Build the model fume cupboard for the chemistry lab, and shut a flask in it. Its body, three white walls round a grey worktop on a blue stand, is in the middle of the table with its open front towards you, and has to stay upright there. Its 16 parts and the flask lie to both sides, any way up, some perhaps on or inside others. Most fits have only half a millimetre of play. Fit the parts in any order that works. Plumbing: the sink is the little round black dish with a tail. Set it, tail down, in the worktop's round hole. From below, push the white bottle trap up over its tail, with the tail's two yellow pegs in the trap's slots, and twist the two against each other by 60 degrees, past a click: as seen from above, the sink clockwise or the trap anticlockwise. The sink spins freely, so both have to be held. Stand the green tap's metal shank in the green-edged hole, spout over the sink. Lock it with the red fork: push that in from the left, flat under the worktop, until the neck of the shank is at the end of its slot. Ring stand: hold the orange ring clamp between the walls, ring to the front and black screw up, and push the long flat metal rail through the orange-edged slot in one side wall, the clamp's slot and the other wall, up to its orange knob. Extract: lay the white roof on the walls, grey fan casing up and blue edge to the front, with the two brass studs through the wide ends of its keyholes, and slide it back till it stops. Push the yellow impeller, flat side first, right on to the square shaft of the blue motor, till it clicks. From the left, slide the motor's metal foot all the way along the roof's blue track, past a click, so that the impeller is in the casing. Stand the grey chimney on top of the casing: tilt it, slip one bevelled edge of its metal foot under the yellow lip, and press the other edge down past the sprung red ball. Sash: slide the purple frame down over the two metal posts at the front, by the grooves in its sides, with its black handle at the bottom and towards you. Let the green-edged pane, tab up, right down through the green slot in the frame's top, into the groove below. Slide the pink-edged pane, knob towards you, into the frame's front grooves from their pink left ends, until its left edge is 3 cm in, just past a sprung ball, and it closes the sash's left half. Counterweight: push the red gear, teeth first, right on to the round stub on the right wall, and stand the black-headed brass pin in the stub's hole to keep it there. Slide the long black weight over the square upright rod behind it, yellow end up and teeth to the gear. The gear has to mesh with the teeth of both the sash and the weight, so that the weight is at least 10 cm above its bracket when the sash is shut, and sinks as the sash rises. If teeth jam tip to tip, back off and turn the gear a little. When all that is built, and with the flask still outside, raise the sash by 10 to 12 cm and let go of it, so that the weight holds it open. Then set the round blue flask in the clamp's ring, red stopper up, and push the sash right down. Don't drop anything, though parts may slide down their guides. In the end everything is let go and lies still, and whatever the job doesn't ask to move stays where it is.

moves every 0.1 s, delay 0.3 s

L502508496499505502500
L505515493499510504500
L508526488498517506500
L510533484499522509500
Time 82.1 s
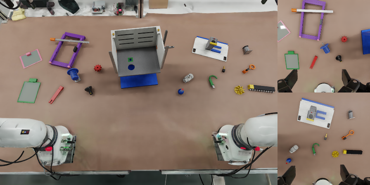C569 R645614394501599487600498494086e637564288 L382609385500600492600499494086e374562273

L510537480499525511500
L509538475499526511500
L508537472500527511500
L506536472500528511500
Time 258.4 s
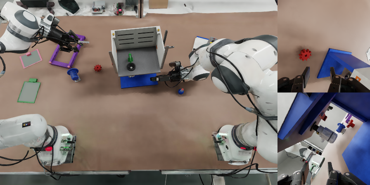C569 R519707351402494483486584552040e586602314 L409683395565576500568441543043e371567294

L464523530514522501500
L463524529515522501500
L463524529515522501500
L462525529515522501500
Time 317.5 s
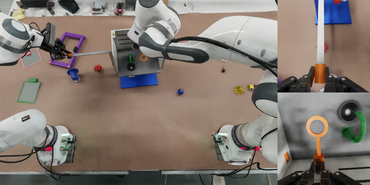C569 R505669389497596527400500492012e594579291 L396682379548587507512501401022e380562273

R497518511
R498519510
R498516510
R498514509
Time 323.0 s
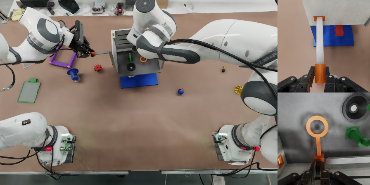C569 R504676392499596527400502491012e590582294 L431682382549587506511500401023e382563278

L496498501
L496498500
L496499500
L496499499
L496499499
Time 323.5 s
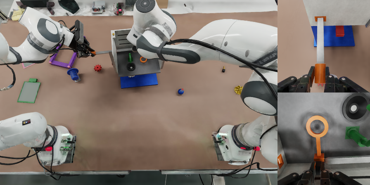C569 R504676392499596527400502491012e590582294 L431682383549587506512500401022e382563278

L496499499
L498499499
L499499499
L500499499
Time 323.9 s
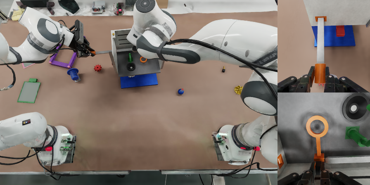C569 R504676392500596527400502491012e590582294 L431682383549587507512501401022e382563278

L501499499499500500490
L502499499
L503499499
L505499500
L506499500
L507498500
L508498500
L511498500
L513498501
L515499501
L516499500
L516499501
L517499501
L518499501
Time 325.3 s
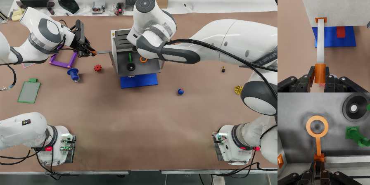C569 R504676392500596527400502491012e590582294 L432682384548587508511502401022e382563278

L519499502
L517500502
L516500502497501499490
R498498500 L515500501497501499490
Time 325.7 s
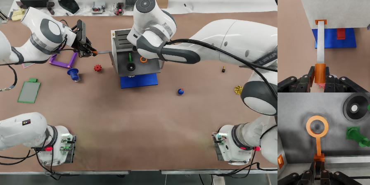C569 R505676392500596526400502491012e590582294 L434682384548587508512503401022e382563278

R498498500 L514500502497501499490
R498498500 L514500502497501499490
R498498500 L514500501497501499490
R498498500 L514500502497501499490
R498499500 L511500502
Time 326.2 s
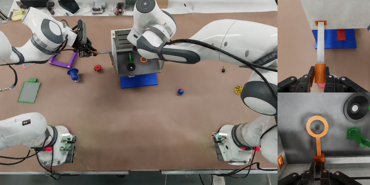C569 R505676392500596526400502491012e590582294 L434682384548587508512503401022e382563278

R498499500 L508500501
R499498500 L503500500
hold
L498499499
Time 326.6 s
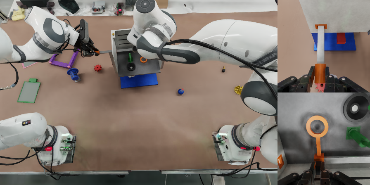C569 R504676392500596527400502490012e590582294 L437682384549587506512500401022e382563280

L498499499
L498499499
L498499499
L498499499
L498499499
L498499499
L498499499
L504500499
L511500500
L518500501
L525500502
L531499503
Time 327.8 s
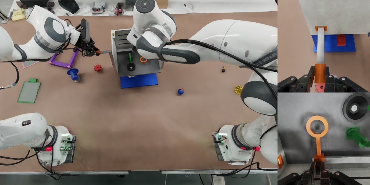C569 R504676392500596527400502491012e590582294 L438682384549587505512500401022e381564281

L536500504501500498490
R497499500 L535499503
R494499500 L537499503501499497490
R493500499 L537499504501499497490
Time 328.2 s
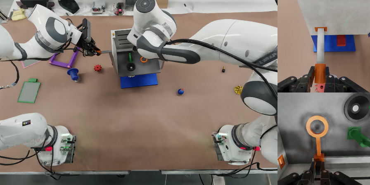C569 R505676392501597526400503491012e590582294 L439682384547588505511500401022e381564282

R496501499 L533498504501499497490
R498502499 L528498503
R498503499 L527498503
R498503499 L526498503
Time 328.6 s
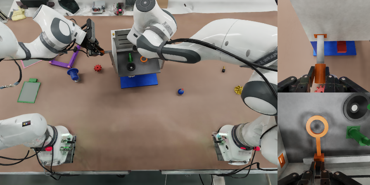C569 R505675392500596527400502491012e590582294 L445682385548588505511500401022e382564284

R498503499 L525498503
R498503499 L525498503
R499503499 L526498503
R499503499 L524498503
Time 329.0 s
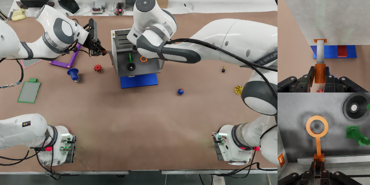C569 R505675392500596527400502491012e590582294 L447682385548587505511500401022e382564285

R500503500 L522498503
R500502500 L520498502
R501502500 L519498502
R501502500 L516498502
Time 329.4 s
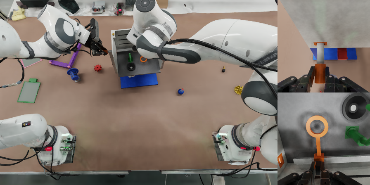C569 R504675392499596527400502491012e590582294 L449682385548587505511500401022e382565286

R502502500 L513498502
R502502500 L511498501
R503502500 L509499501
R503502500 L507499501
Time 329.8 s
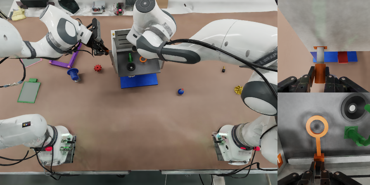C569 R504675392499596527400502490012e590582294 L452682385549587506511500401022e382565287

R503502500 L505499501
R503502500 L502499500
R504501500
R504501501 L498499500
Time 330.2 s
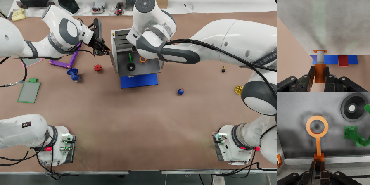C569 R503675392499596527400501490012e590582294 L454682386549587506512500401022e382565288

R504501500 L498499500
R504501501 L498499500
R504501500 L498499500
R504501500 L498499500
R503500500 L497499500
R503500500 L497500500
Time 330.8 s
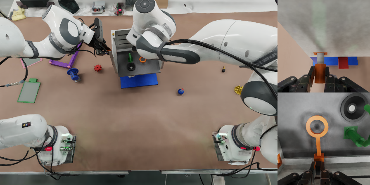C569 R503676392499596527400502490012e590583294 L455682386550587506512500401022e382565288

R502500499 L497500500
L497500500
L497500500
L496500500
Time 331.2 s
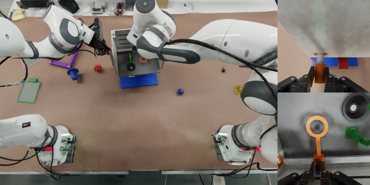C569 R504676392499596527400502491012e590583294 L455682386550586506512499401022e382565288

L498500500
L499500500
L500500500
L501500500
L502500500
L504500501
L505500501
L506500501
L507500501500501500490
L508500501
L509500501
L510500501
L512500502
L513500502
L514500502500501499490
L515500502
L517500502
L519500502
L521500503
L522500503
L521500502
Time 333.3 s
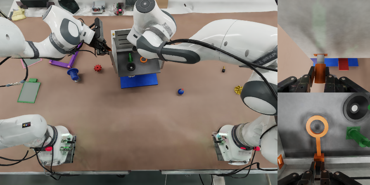C569 R505676392500596526400502491012e590583294 L455682386550586506512500401022e382565288

L519500502
L516500502
L515500502
L514500502
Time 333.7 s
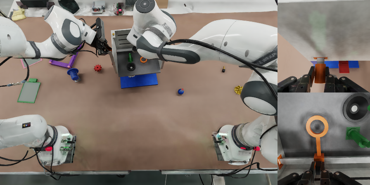C569 R504676392500596526400502491012e590583294 L457682386550586507512501401022e382566289

L514500502
L513500501
L511500501
L509500501
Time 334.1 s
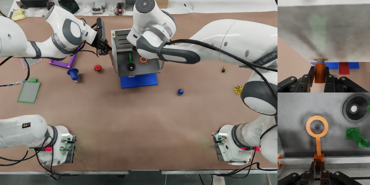C569 R504676392500596527400502491012e590583294 L458682386551586507512501401022e382566290

L508500501
L506500501
L504500501
L503500500
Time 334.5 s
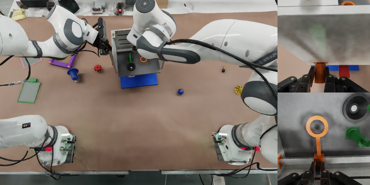C569 R504676392500596527400502491012e590582294 L460682386551586506512500401022e382566291

L503500500
L503500500
L503500500
L503500500
L503500500
L503500500
L503500500
L503500500
L503500500
L503500500
R500500500 L503500500
R501500500500500500514 L503500500
R501500500500500500510 L503500500
R501500500500500500510 L503500500
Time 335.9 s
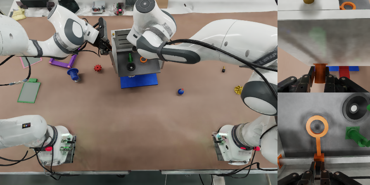C569 R504676392500596527400502491012e590582294 L460682386551586506512500401022e382566291

L503500500
R502502500 L503500500
R502503500 L503500500
R501503500 L503500500
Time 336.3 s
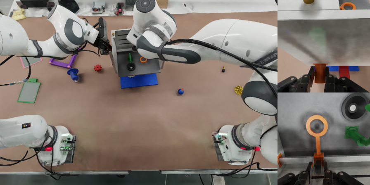C569 R504675392499596527400502491021e591582294 L460682386551586506512500401022e382566291

R501502500 L503500500
L503500500
L503500500
L503500500
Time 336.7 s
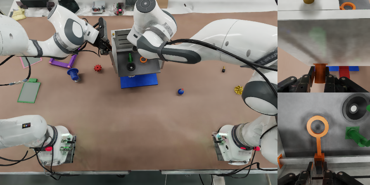C569 R505676392499596527400502491021e591582294 L460682386551586506512500401022e382566291

L503500500
L503500500
L503500500
L503500500
L503500500
L503500500
L503500500
L503500500
L503500500
L503500500
L503500500
L503500500
L503500500
L503500500
L501499500
L500499500
L500499500500500500514
L500499500500500500514
L500499500500500500514
L497501499500500500507
L492505499
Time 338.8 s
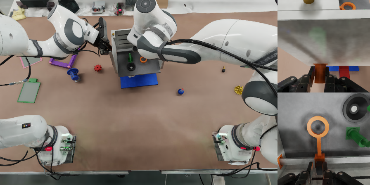C569 R505676392499596527400502491021e591582294 L461681386551586506512500401030e382566291

L492505499
L493505499
L493505499
L493505499
L493505499
L493505498
L494505498
L496503498
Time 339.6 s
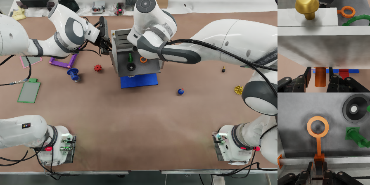C569 R505676392499596527400502491021e591582294 L462680387551586506512500401037e382566291

L498501499
hold
hold
hold
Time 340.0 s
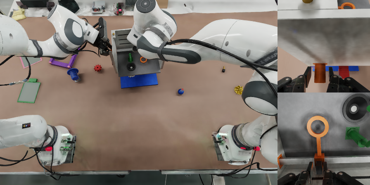C569 R505676392499596527400502491021e591582294 L460682386551586506512500401037e382566291

R500490498 L495490499
R500480495 L490480498
R500467491 L483468497
R501457487 L477456497
R502454484 L476453497
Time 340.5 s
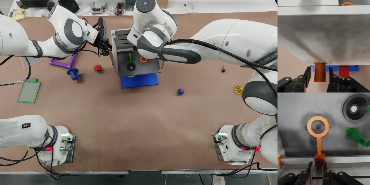C569 R505675392500596527400502490021e591582294 L460682386551586505512499401037e382566290

R504456483 L477454496
R507456487 L478465494500495503500
R509457491 L478476493498490504500
R511454495 L476485492496485505507
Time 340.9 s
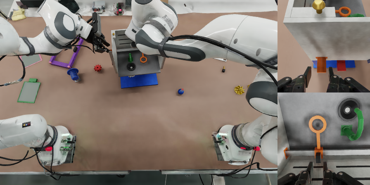C569 R504665390500596527401503490021e592580293 L454673386552585504511498401037e382564284

R512452497 L473491490495483506507
R513450499 L471493489495482507506
R511463499 L475494491496487507500
R513464501499501501500 L474493491497487508505
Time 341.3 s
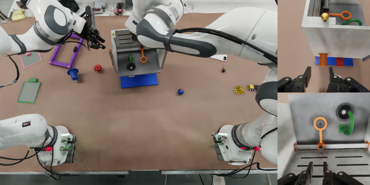C569 R505652389500596527400503491021e596577291 L450666386551586507519497402040e384563276

R515464502498502501500 L472492491496486508505
R518459503498504501500 L469491491495483509505
R514466501498503501500 L473492491496486508500
R519473502498509502500 L469491490496483509505
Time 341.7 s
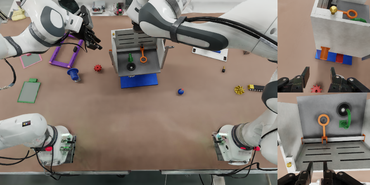C569 R509639390501596527400503494021e598576291 L444665385547588510533493406048e385563271

R525481504497516504500 L464490489495480510500
R530493506496522504500 L458489488493476511508
R534500507496525505500 L455487487493474511500
R534506507496527505500 L454487487493473512508
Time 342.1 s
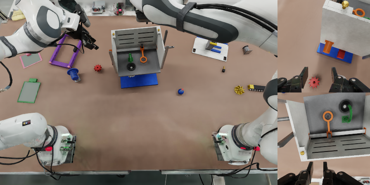C569 R514630393503596526400502502021e600575292 L438664384542590511547490412053e387563266

R533510505496527506500 L454487487493473512505
R532513502495527506505 L454488487493473512509
R532514501495527507505 L455488488493473512505
R532514499495527507510 L455488488493473513509
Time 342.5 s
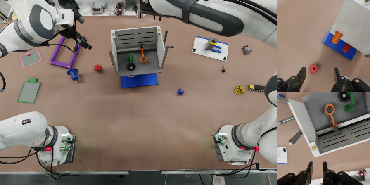C569 R523630397507597524403501525021e601575293 L429662382534593512564486425059e389563261

R532513499495527508505 L455488488493472513505
R532512498495527508509 L456487489493472513509
R532512497494527508505 L456485490493472512505
R532512497494527508514 L457483491493473512509
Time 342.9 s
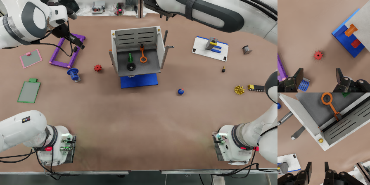C569 R533634401511597521414498551029e603575294 L418659380524596510582486444069e393565256

R531512498495527508509 L457482493493473512505
R531513498495528507518 L458482494494473512508
R530513498495528507510 L459482495494474512500
R529513498495528507514 L465483495495478512506
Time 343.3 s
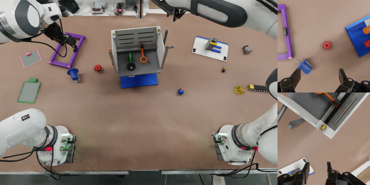C569 R544637405513598516434497575045e605574296 L405658376514599505595489471080e397566254

R529513499496528507507 L470484496496481511500
R528513500496528507509 L479486498498487509500
R528514501496528507506 L486488499500491508500
R528514501496528507510 L489489499501495507500
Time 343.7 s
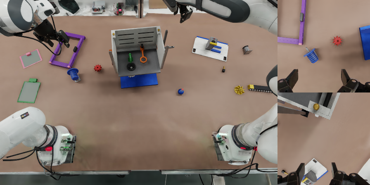C569 R554641408514598510458496591058e606574297 L396656375507600500600493493086e399567255

R527515503496528506506 L491489499501496507500
R527515504497528506506 L491489499501497507500
R526516505497528505500 L490489500501497507500
R525516506497528505500 L493490500501497505500
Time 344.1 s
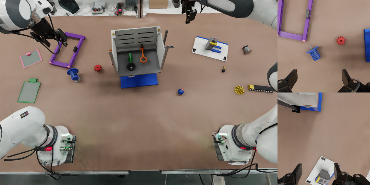C569 R564644410514599505485497599069e608574299 L395655375506600499600494498086e400567256

R525517506496528505500 L495493500501498503500
R525517507497529505500 L497497500
R525516508497529505500 L498500500
R525515509497529504500 L499502500
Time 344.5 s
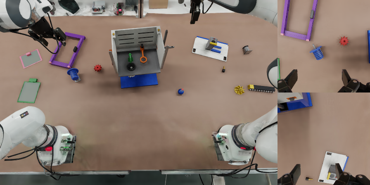C569 R574647413514599500513498599070e610575301 L393652375501600500600499500086e401567255

R524515509497529504500 L500503500
R524514511497529504500 L500502500
R524513512497528504500 L501502500
R524513513497528503500 L501502500
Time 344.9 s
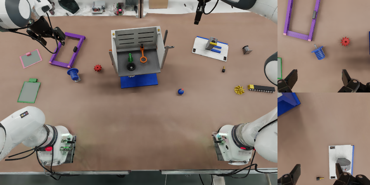C569 R584651415512599495541500591070e611576304 L392652375500600500600500501086e402568254

R524512514498528503500 L501502500
R523512514498529503500 L501502500
R523512514498529503500 L501502500
R523512514497529502500 L501502500
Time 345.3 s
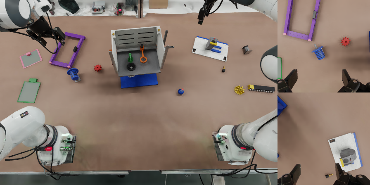C569 R592654417510599490562501579070e611578307 L392652374500600500600500501086e402568254

R524512515497529502500 L501502500
R524512516498529502500 L501502501
R524512517498528502500 L501501501
R524512516498528501500 L501501501
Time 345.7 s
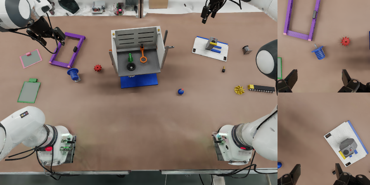C569 R602658421507599485583503555070e613582313 L392652374500600500600500501086e402568254

R524511516497528501500 L501501502
R524511516497529501500 L501501502
R524511517497529501500 L501501502
R525511518498529501500 L501501502
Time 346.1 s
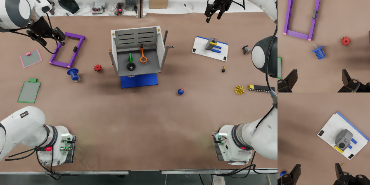C569 R611662424504598481595502530070e614586319 L392652374500600500600500501086e402568254

R525511518498528501500 L501500502
R526511518498528501500 L501500502
R526512518498528500500 L501499502
R524521516498524500500 L501499501
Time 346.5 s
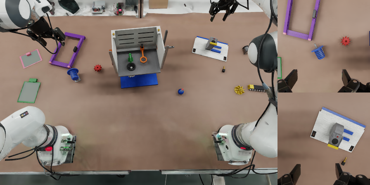C569 R620666427499597477600501501070e617591325 L392653374500600500600500501086e402567254

R521531514499520501500
R517536512499516501500
R512539510500511502500
R508537509502507502500
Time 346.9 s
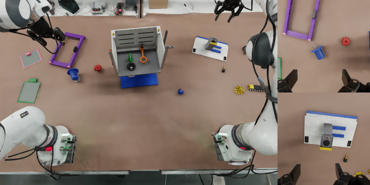C569 R630672430495596474597499477070e621596330 L392653375500600500600500501086e401567255

R504532508503505502500
R501526506503504503500
R499520504503503503500
R498516504503503504500
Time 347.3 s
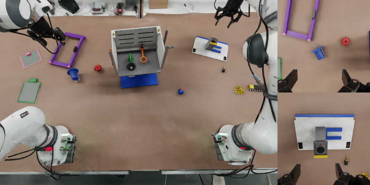C569 R634683431495596472595496470070e622601333 L393653375500600500600500500086e401567254

R497513504504502504500
R497512504504502504500
R497511503503502504500
R497511503503502504500
